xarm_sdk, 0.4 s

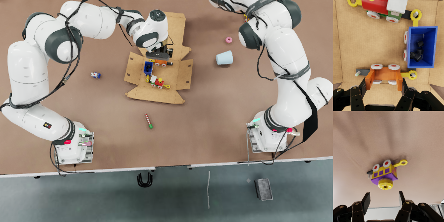R 686 -521 116, -14 -69 -71, 98 -19 -1, 60. L 424 26 52, 2 0 -100, 21 98 0, 67. Camera -255 16 1139, 31 0 -95, -6 -100 -1
right.set_servo_cartesian([685.7, -520.7, 115.8, -179.4, 44.9, 79.6])
right.set_gripper_position(575)
left.set_servo_cartesian([423.5, 25.8, 52.1, 180.0, 0.9, 167.8])
left.set_gripper_position(641)

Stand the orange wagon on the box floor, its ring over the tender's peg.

right.set_servo_cartesian([685.8, -520.8, 115.8, -179.4, 44.9, 79.6])
right.set_gripper_position(580)
left.set_servo_cartesian([423.5, 26.5, 52.2, 179.7, 0.7, 167.8])
left.set_gripper_position(767)
